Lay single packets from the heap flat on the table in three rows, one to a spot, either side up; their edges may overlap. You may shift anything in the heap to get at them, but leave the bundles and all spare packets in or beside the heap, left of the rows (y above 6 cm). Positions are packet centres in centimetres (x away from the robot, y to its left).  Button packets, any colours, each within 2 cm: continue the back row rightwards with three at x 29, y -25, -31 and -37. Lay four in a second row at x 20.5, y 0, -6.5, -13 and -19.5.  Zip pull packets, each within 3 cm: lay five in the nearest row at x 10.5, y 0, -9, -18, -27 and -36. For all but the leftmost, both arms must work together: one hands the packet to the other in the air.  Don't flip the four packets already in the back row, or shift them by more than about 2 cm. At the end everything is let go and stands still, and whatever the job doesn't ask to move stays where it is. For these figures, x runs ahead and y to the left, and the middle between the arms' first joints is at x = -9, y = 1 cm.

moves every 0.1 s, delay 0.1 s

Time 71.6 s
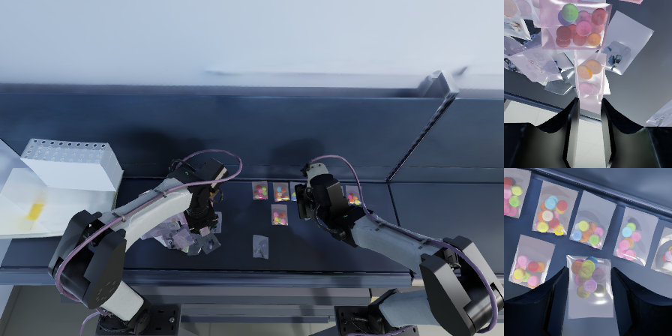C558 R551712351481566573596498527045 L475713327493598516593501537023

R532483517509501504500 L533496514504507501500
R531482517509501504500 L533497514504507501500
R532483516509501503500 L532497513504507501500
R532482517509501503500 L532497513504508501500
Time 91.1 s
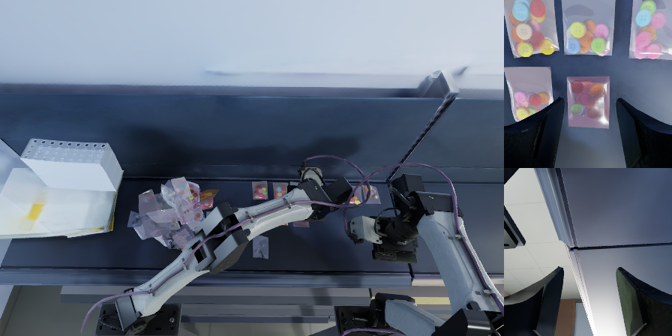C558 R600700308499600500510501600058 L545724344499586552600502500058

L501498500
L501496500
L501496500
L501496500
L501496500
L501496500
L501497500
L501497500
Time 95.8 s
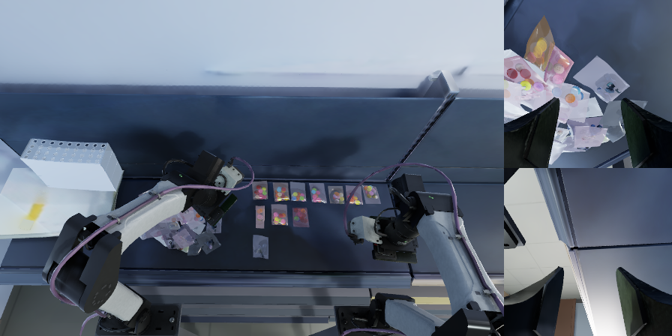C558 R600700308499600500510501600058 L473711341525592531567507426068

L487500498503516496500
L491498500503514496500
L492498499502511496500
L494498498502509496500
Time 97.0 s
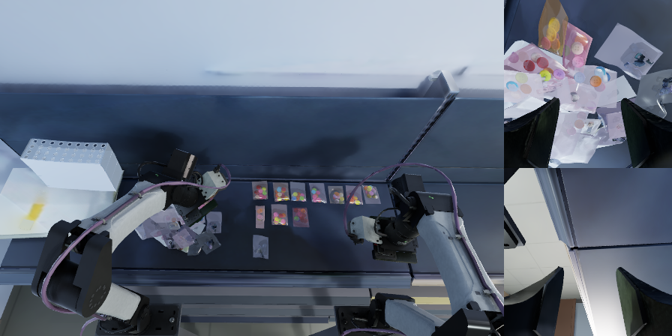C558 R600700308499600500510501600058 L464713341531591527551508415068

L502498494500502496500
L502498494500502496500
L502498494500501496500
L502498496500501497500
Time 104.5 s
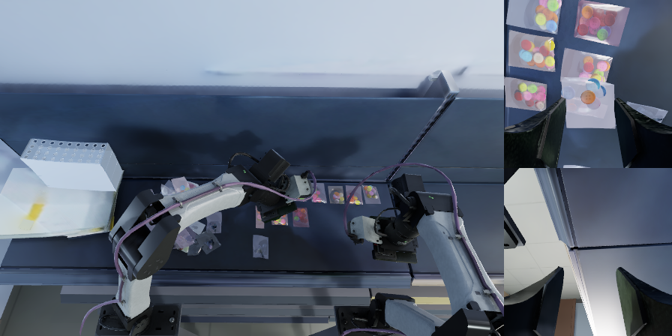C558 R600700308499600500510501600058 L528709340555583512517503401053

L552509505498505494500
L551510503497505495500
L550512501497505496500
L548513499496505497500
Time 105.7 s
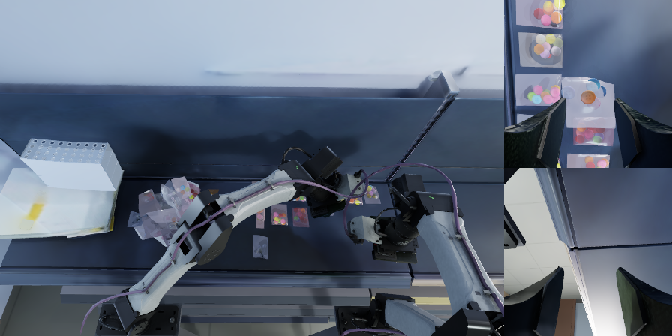C558 R600700308499600500510501600058 L563710342565576501501501400053

L511534498497501500500
L511528499
L511525500
L510526500
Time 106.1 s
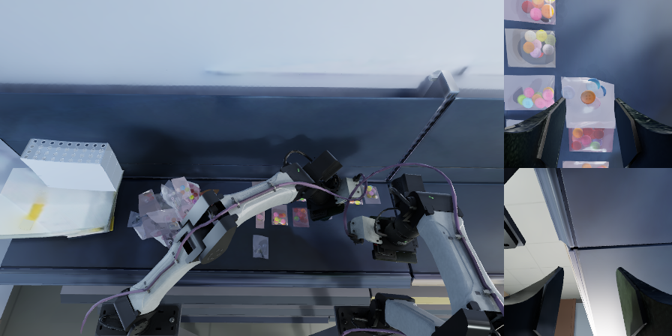C558 R600700308499600500510501600058 L563714341565576500500500400053

L508529500
L506533499
L506534499
L506530499
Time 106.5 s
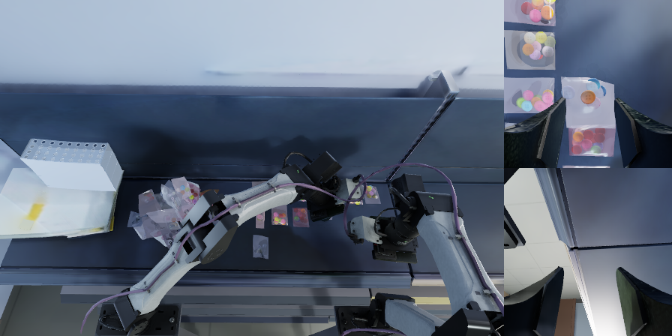C558 R600700308499600500510501600058 L563716341565576500500500400053

L507526500
L507525500
L507524500
L507524499
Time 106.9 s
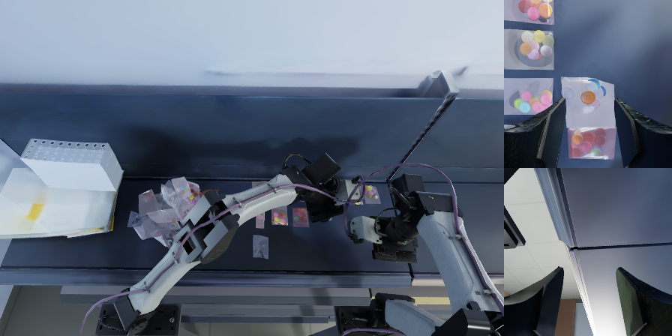C558 R600700308499600500510501600058 L563717341565576500500500400053

L506524499
L505522499498500501514
L503514498499500501512
L503504499499500500508
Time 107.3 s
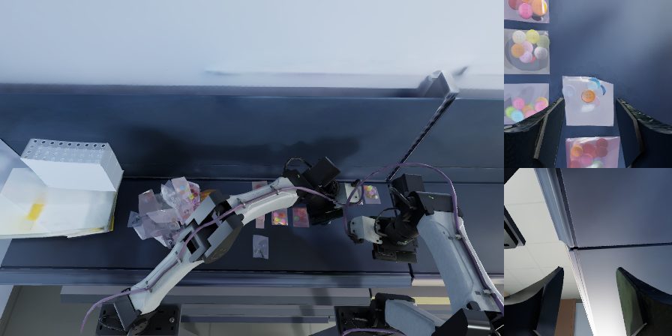C558 R600700308499600500510501600058 L564724341564577498499498400065

L503495501
L502494501
L502495502
L501495502
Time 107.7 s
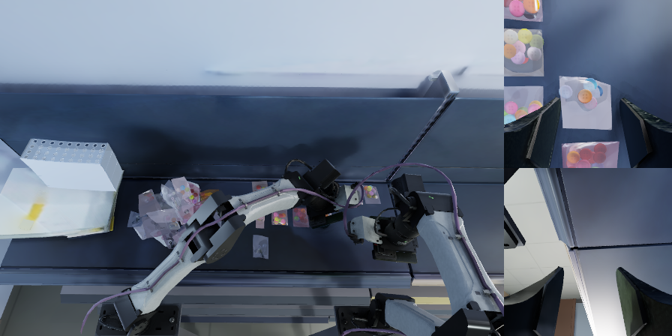C558 R600700308499600500510501600058 L565724341564577498499498400065

L501495502
L501496502
L501496501
L500498501
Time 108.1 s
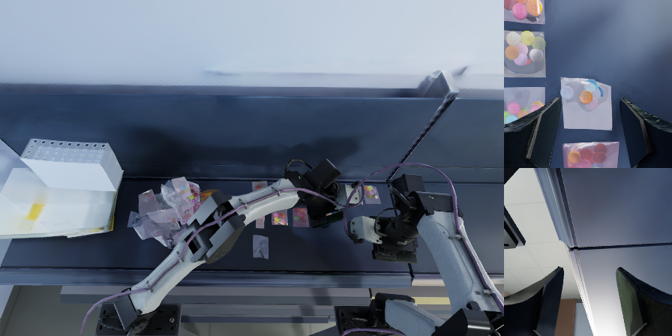C558 R600700308499600500510501600058 L565723341565576499499499400065

hold
L498501499
L498501500
L498501500
L498501500
L498501499
L498501499
L499501499
L499501499
L499491499
L498481499
L499467500
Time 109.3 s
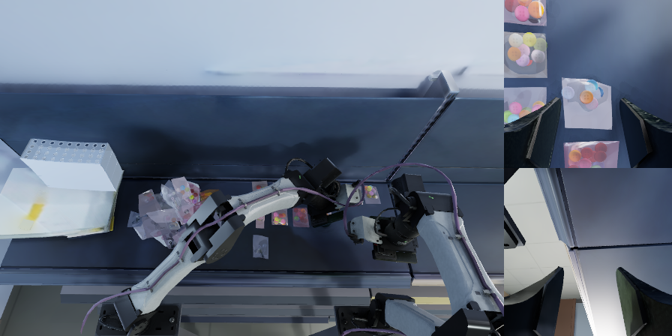C558 R600700308499600500510501600058 L565722341565576498499498400065

L499458500
L493454498501496500495
L485457496500492501495
L475466494500487503495
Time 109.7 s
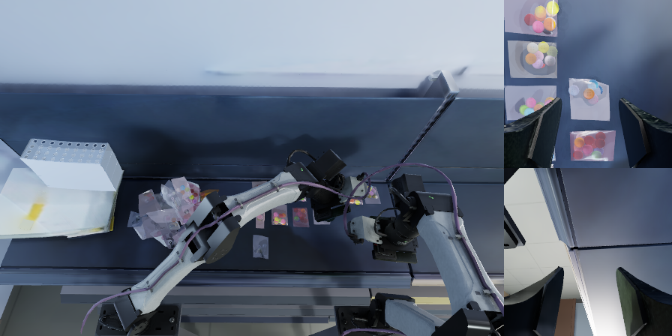C558 R600700308499600500510501600058 L565713341565576498501497400060

L470467497502484503500
L469470500504481502500
L472474504505479500500
L472478505506476500500
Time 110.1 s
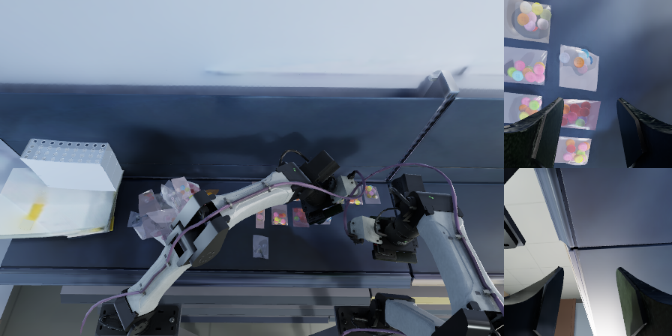C558 R600700308499600500510501600058 L554710337558581505516494401059

L470480507507474499500
R493500499500496499511 L468479507508473499500
R486500498500492498511 L467478507508472499500
R480500497500488497507 L467477508508471499500
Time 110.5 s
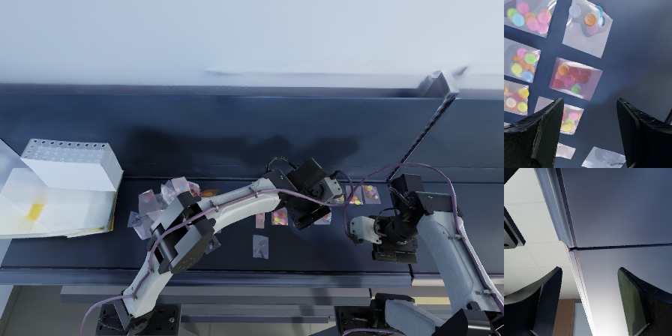C558 R598700309499600499505501600068 L542711335551585517538496408059

R480500494500488496500 L466478508508470499500
R481499493500489495500 L463481507507469499500
R482499492500490494500 L461483506506469500500
R483499491500490494500 L460483505506469500500
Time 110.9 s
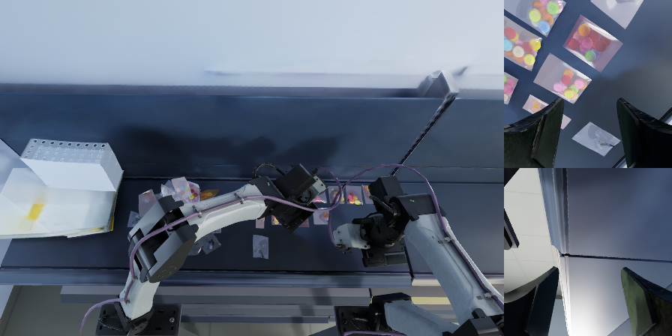C558 R590700309502600500488500599068 L531710334541587529561498421059

R484500490501490494500 L459484506506469500500
R485499490501491494500 L456486505505469501500
R484499490501490494500 L453487504504469502500
R484499491501490494500 L450489503503469503500
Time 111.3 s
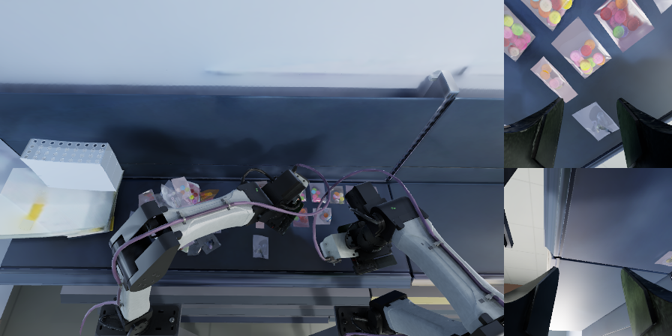C558 R583700308506600502472500596068 L521709333531587539579500439059

R484499491501490494500 L445491502502468504500
R485500492501490494500 L443492501502468504500
R485500492501489493500 L443493500502468504500
R483500493502488493500 L443493499501468505500
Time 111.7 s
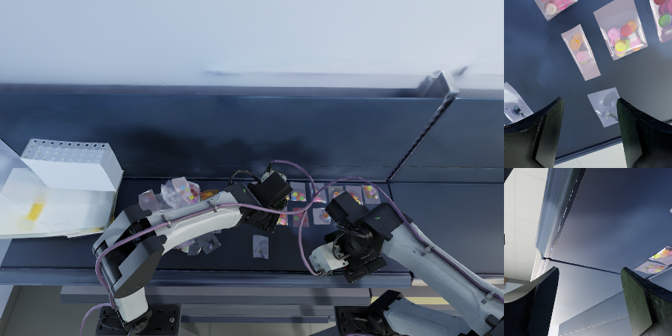C558 R575700306509599505457500590068 L509709332517589543593501463059

R482500494502488493500 L443494498501469505500
R480499496503487493500 L442494497500469505500
R479498498504487494500 L440495495500469505500
R476497500506486495500 L440495495500469505500
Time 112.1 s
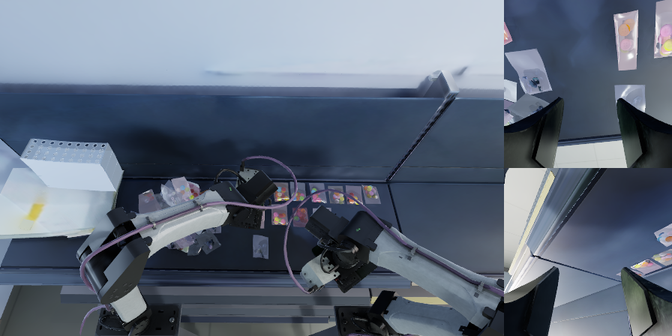C558 R569702303515599506441504581068 L496709331503591542599501490059

R473495502507485497500 L440496493500470505500
R471494503508485498500 L441497492499470505500
R469494504508485499500 L441498491499471505500
R468494505508484499500 L441499491499471505500
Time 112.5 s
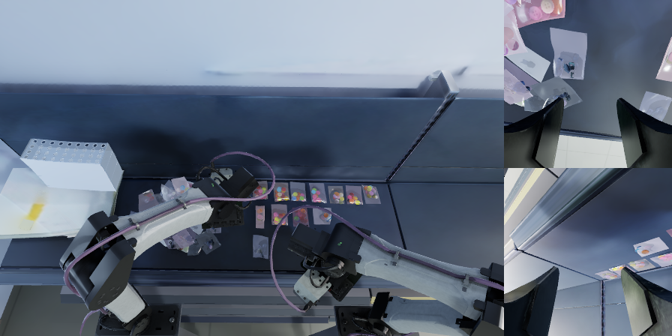C558 R561702301518598513427505568068 L482710330491592537598502519059

R467494505508484499500 L441500489499472505500
R468495505508484499500 L444500488499473505500
R471495505508484500500 L449500488499476505500
R475495505507486500500 L456499489499480505500
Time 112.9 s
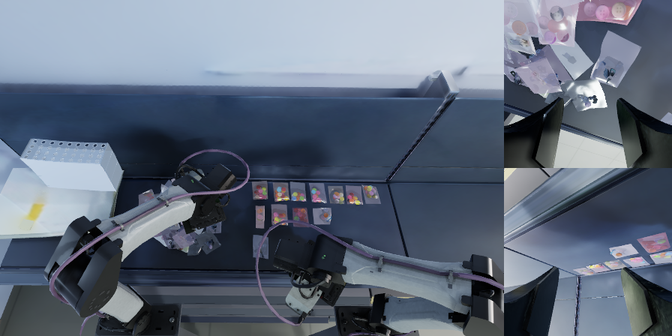C558 R553702301518596520417504556068 L469711329482594530590503544059

R477494506506487501500 L462499489499484505500
R478494506506489501500 L466499489499487505500
R480494505505490501500 L470499488499489505500
R482495505505490501500 L472499488499490505500
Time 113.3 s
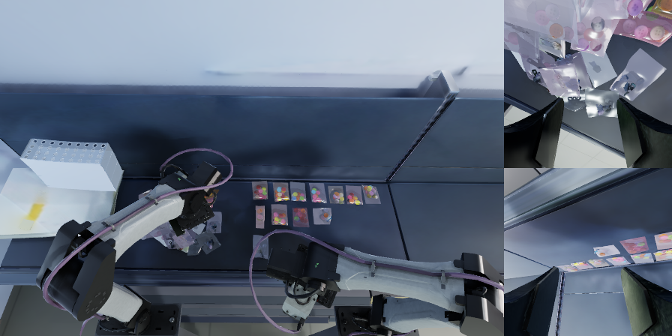C558 R549702301516596524412503548068 L462712329478594526582503557059

R484495505504492501500 L476499489499492505500
R484495505505492501500 L477499489499493504500
R483495504505492500500 L477499489499493504500
R482495504505491501500 L476498488499493504500
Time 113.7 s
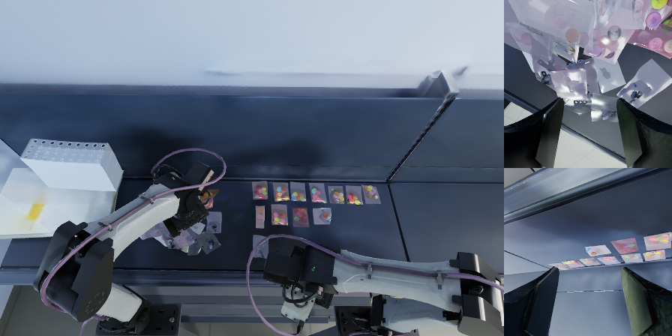C558 R546702301516595527409503542068 L459713328476594524578504562059

R482494504504492501500 L479498488499494504500
R486494505504494501500 L482498488499496504500
R488494505504495501500 L485498488499497504500
R490495504503496501500 L486498489499498504500
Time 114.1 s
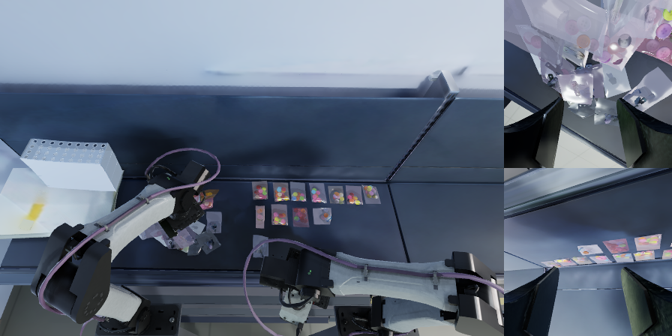C558 R544702301515595528408503538068 L457713328476594523576504565059

R491495504503497502500 L486497489499498504500
R491495504503497502500 L486497489499499504500
R491495504503497502500 L488498491499499504500
R493496503502497501500 L491499495499499504500
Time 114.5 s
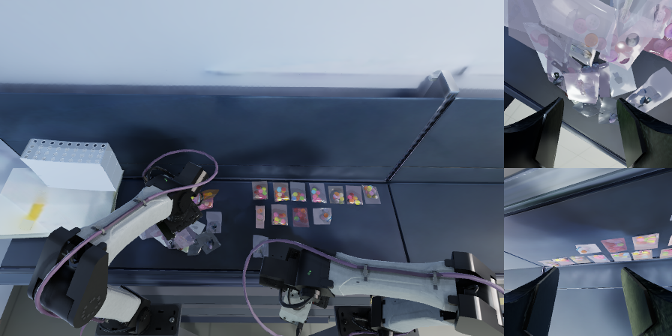C558 R543701301514595530407502537068 L455712326475594522575505566059

R495498502 L494500498500500504500
R498499501 L495500500
L497500500
hold
